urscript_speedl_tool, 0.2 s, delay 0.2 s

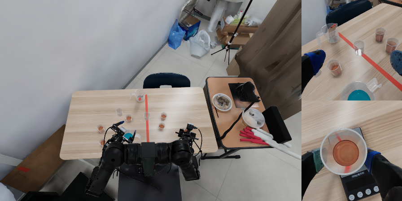R 297 1207 420, 20 77 61, 95 -1 -31, 49. L -121 1028 394, 53 24 81, 80 16 -57, 93. Camera 1276, 2 87 50, 100 -2 0

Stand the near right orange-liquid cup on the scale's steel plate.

speedl(in_tool([-0.004, 0.011, 0.020, 0.00, 0.00, 0.00]), a=5) # right
rq_move(125) # right
speedl(in_tool([0.000, 0.000, 0.000, 0.00, 0.00, 0.00]), a=5) # left
rq_move(0) # left
